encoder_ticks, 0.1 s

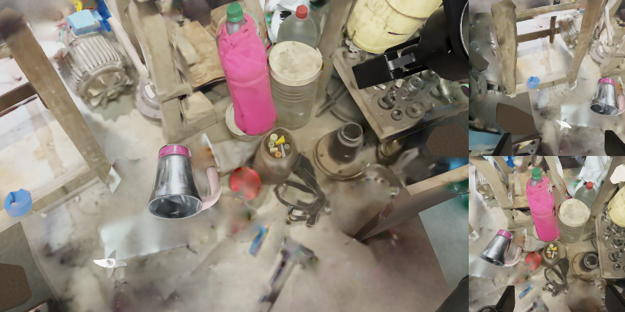R joints -72 -53 -112 -77 82 16, 375 -288 676, 48 0 -88, 0 -100 -1, 87. L joints -44 -53 -109 -85 69 42, 380 288 689, 50 1 -86, -2 -100 -2, 88. Camera 151 18 1109, 39 -16 -91, -39 -92 0
1232,1441,774,1169,2976,2230,87,1543,1443,803,1082,2835,2529,88

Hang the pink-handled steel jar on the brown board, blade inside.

1229,1438,768,1177,2986,2233,48,1543,1443,803,1082,2835,2529,88
